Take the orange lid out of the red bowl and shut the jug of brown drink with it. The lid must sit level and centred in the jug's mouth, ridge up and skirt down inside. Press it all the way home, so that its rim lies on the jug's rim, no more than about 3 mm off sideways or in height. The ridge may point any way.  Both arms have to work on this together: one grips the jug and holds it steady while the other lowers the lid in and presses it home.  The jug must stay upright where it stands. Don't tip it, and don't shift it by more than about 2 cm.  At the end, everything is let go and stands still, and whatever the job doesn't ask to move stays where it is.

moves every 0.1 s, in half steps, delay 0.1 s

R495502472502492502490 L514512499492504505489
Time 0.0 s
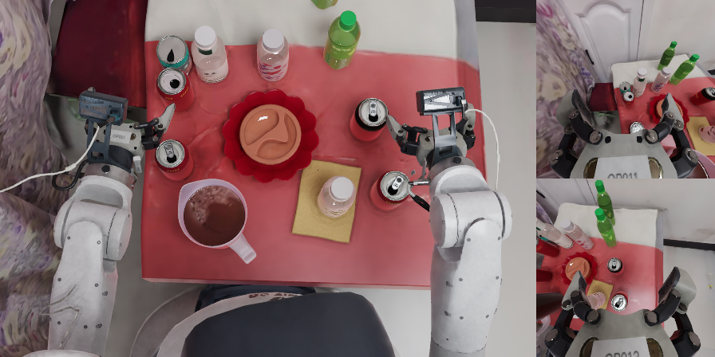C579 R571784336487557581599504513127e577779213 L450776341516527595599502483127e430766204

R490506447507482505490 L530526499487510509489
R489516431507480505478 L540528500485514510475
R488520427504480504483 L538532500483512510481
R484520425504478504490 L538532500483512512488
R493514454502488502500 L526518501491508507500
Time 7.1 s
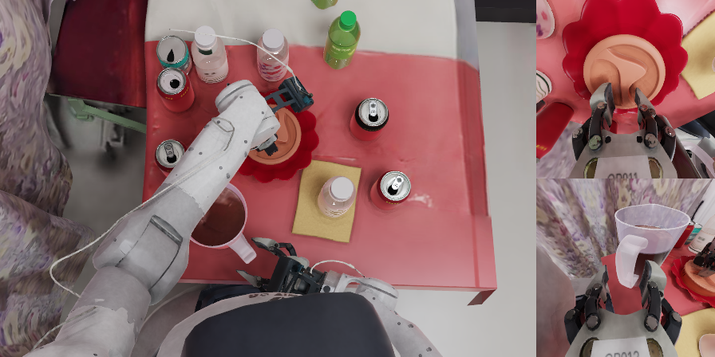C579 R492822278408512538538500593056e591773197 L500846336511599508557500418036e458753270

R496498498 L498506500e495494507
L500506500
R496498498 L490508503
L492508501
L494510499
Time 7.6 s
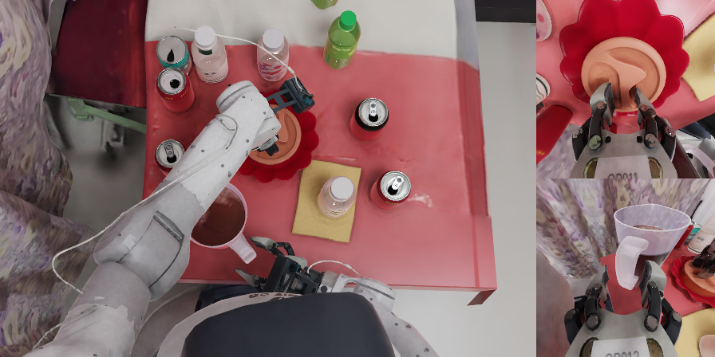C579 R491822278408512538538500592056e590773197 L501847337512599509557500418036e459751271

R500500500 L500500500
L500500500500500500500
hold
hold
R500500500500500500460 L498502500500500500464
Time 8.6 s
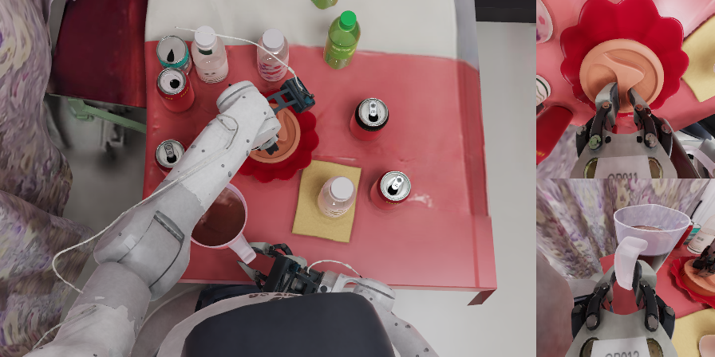C579 R491822278408512538538500592027e590773197 L501847337512599509556500417018e459752271

hold
hold
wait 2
L498474498500498502490
L498448496
L502418496502494498490
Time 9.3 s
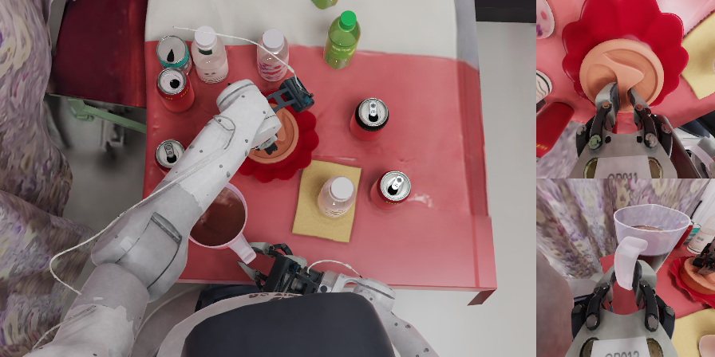C579 R491822278408512538538500592027e590773197 L500844336510599508557501418018e457752271

L497402490502488498490
L499410492502490496490
L499426490502492496490
L497462494
L500488500
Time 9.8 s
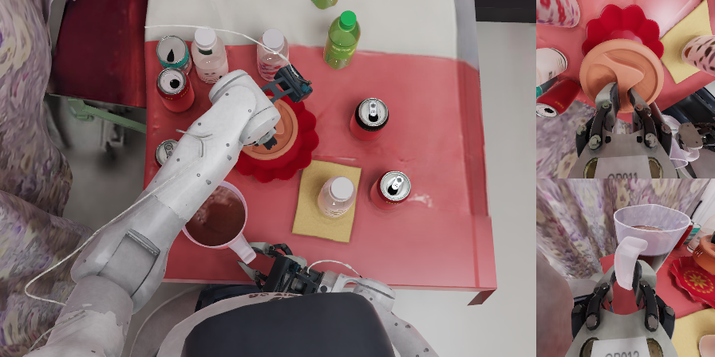C579 R491822278408512538538500592027e590773197 L499824334511599509563500422018e449757266

Le490496505
hold
hold
hold
hold
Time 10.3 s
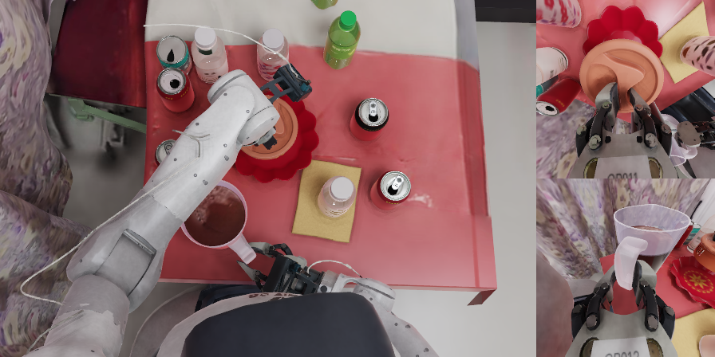C579 R491822278408512538538500592027e590773197 L499823334511599509563500423018e446756267

L497474494500498500490
L495450487500494500490
L492422479502490500490
L481406472502490502490
L464406468507494507490
L467412453507494505490
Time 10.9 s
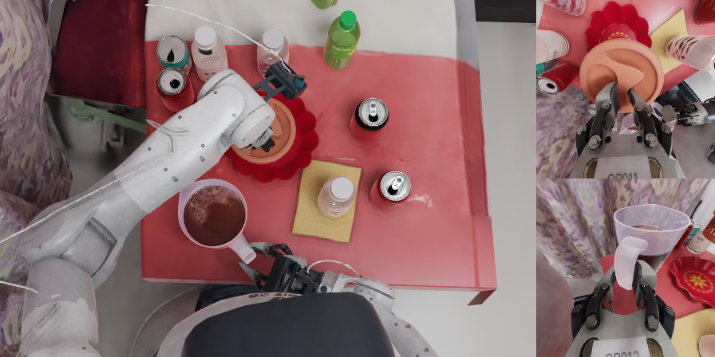C579 R491822278408512538538500592027e590773197 L497807327512599509571498429018e431747274

L468436445504494504490
L468454445502496502490
L470466445500496502490e445456498
L470478445502494502490
L467488439502494500490
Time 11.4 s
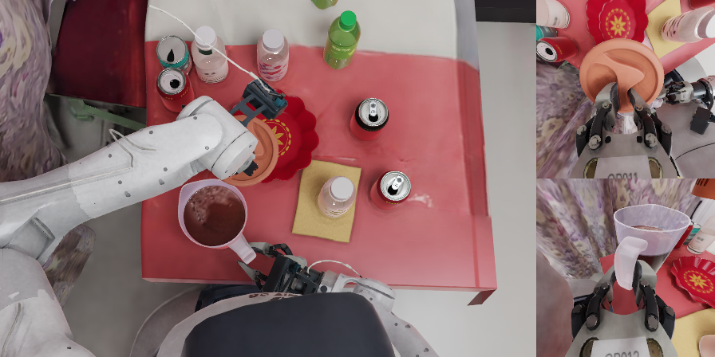C579 R491822278408512538538500592027e590773197 L490793314509599511576500434018e414733277

L469494435500494500490
L469502437500494500490e456470483
L474508442500494500490e460466486
L471508453
L482506460500498500490
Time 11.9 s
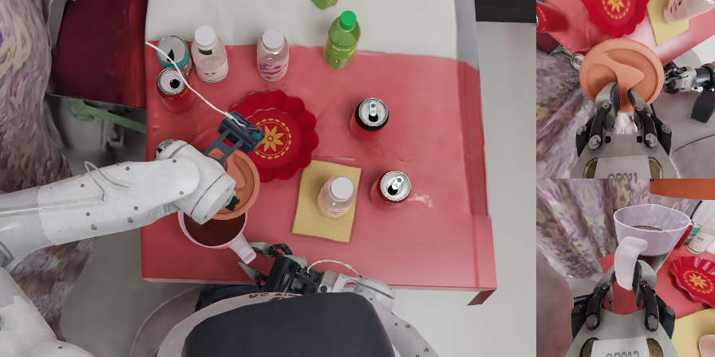C579 R491822278408512538538500592027e590773197 L482793299509599512580501440018e403728272

L487504473
L490506479e488474503
L492508483500498500490e491470507
L488508485
L493508487
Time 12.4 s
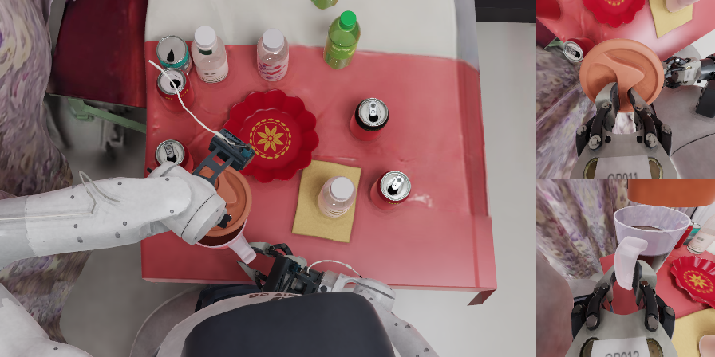C579 R491822278408512538538500592027e590773197 L479795293509599512581500441018e399724270

L493506487
L493506487e494484503
L495506487500498500490e496482504
L493504491
L497502494
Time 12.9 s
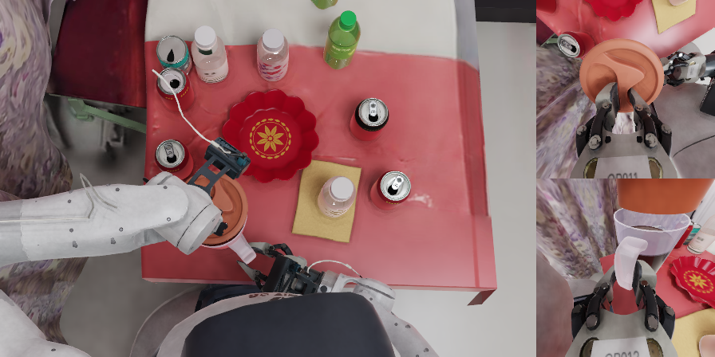C579 R491822278408512538538500592027e590773197 L478796290509599513581500442018e397722269

hold
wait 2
L500506500
L500512498
L500512498
L500514500
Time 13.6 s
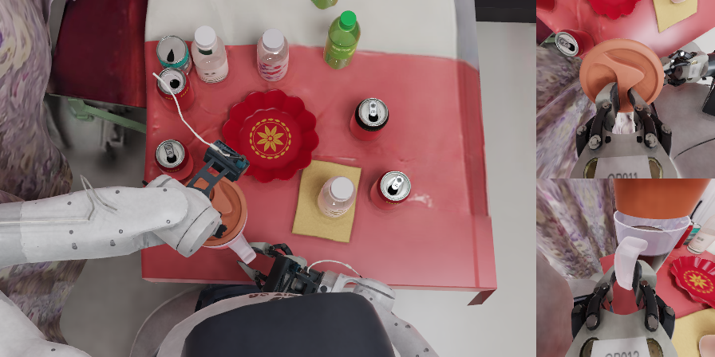C579 R491822278408512538538500592027e590773197 L477797289509599512581500442018e397722269

L502514502
L502516498e505496508
L502514500e505496508
L498514500
L500512502
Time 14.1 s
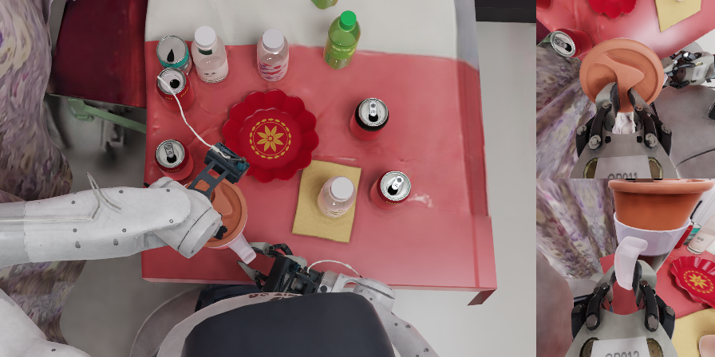C579 R491822278408512538538500592027e590773197 L477801289509599513581500442018e397722269

L502514500
L502516500
L502514498
L500514500
L502516500
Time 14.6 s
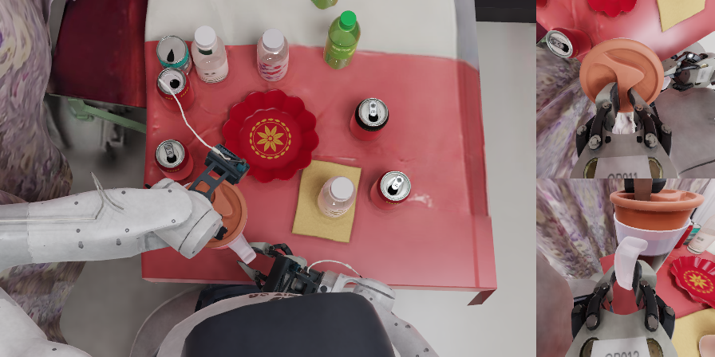C579 R491822278408512538538499592027e590773197 L477804289509599513581500442018e398724269

L502514500
L502514498
L500514500
L500514500
L502510500
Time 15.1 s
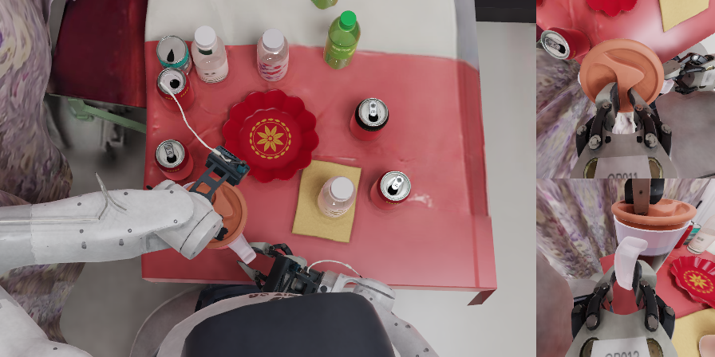C579 R491822278408512538538499592027e590773197 L477807289509599513581500442018e398725269

L502508500
L502508500
L500508500
L500508500
L500510500
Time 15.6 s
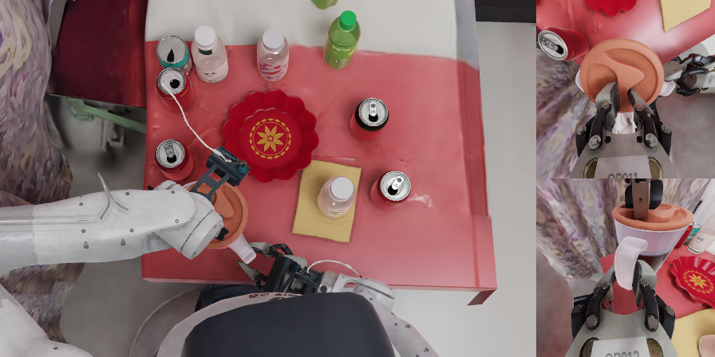C579 R491822278408512538538499592027e590773197 L477808289509599513581500442018e398726269

L500500500
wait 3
R500500500500500500529 L500502500500500500518
R500500500500500500529 L500502500500500500518
R500500500500500500524 L500502500500500500516
R500500500500500500507
hold
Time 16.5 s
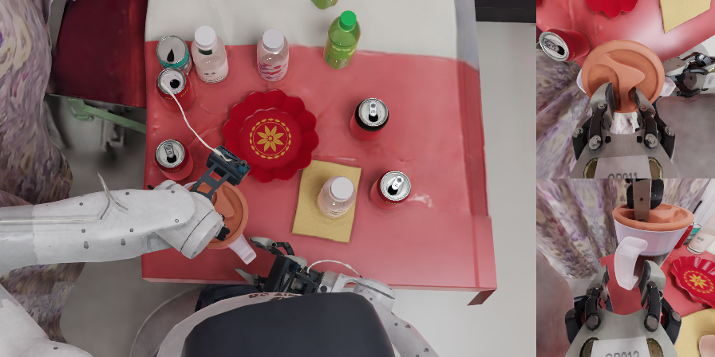C579 R491822278408512538538500592054e590773197 L478808290509599513581500442034e398725269

hold
hold
R513498495500494500500 L498480498
R529496487500490500500 L498458498
R541496492502490500500 L490444505
R540494494502490500500 L483450508
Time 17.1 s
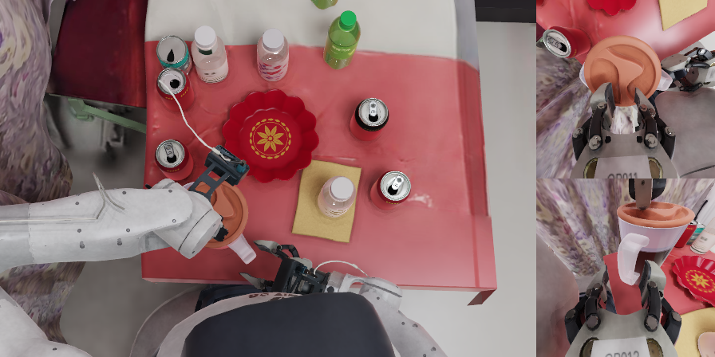C579 R495822276406512533533500594055e594772198 L476802289508599512581500442035e397723269

R534496496502490498500 L483458508
R526494501502492498500 L487466507
R516496502 L492476505
R514496502502496500500 L488484505
R514496500 L486488503
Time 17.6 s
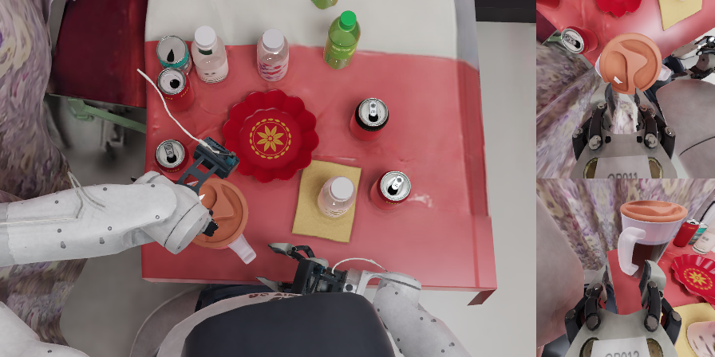C579 R501821274405512527527500596055e599770199 L473796290509599512581500442035e394718267

R516498502500498500500 L487488505
R512498501500496500500 L488488503
R512498501 L488488503
R512498503502498500500 L488490503
R512498503 L490492503e492478497
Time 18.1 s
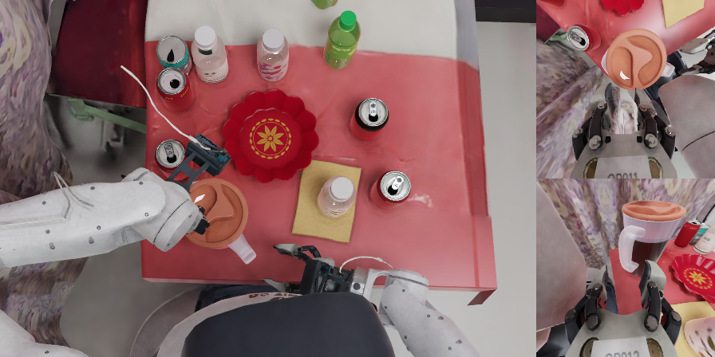C579 R503821274404512524524500597055e601769200 L470793291509599512581500442035e391716265

R508498503 L494494503e496482500
R504498504 L496496502
hold
hold
hold
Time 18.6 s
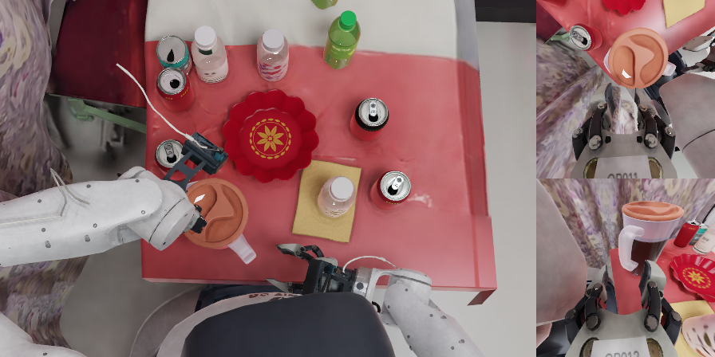C579 R505820274404512524524500597055e602769200 L469793291509599513581500442035e391714265

hold
hold
hold
hold
hold
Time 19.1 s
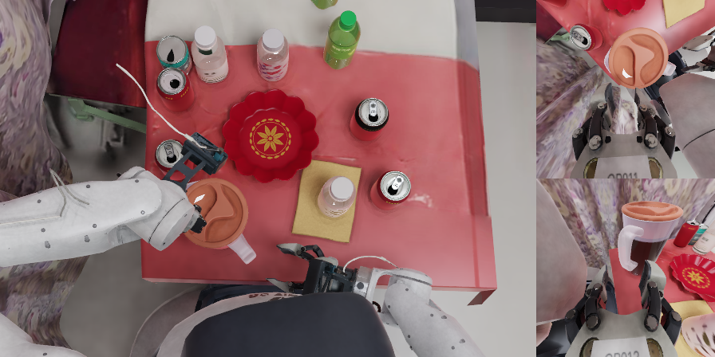C579 R505820274404512524524500597055e602769200 L469792291509599513581500442035e390714265

hold
hold
hold
hold
hold
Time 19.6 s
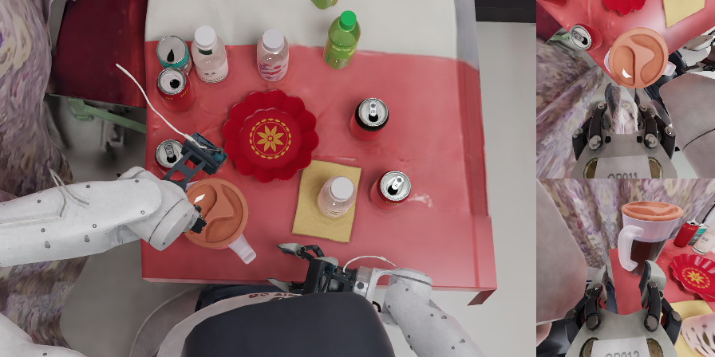C579 R505820274404512524524500597055e602769200 L469792291509599513581500442035e390714265

done
